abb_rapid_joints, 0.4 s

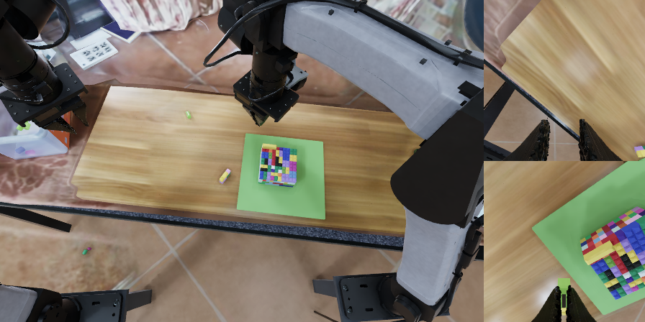R joints 35 124 116 -82 0 79, 342 -70 116, 0 0 -100, -70 -72 0, 6. L joints -8 101 94 -84 0 -46, 316 268 161, -1 1 -100, 62 -79 -1, 23. Camera 55 -2 550, 41 -5 -91, -6 -100 3
T_ROB_R: MoveAbsJ [34.8,123.7,116.1,-82.0,0.0,78.6], vmax, fine, tool0;
T_ROB_R: g_MoveTo 6.0;
T_ROB_L: MoveAbsJ [-8.1,101.0,94.4,-83.7,-0.2,-46.4], vmax, fine, tool0;
T_ROB_L: g_MoveTo 23.0;

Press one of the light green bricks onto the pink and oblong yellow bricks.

T_ROB_R: MoveAbsJ [46.9,120.5,105.8,-75.7,-0.1,83.9], vmax, fine, tool0;
T_ROB_R: g_MoveTo 0.0;
T_ROB_L: g_MoveTo 23.5;
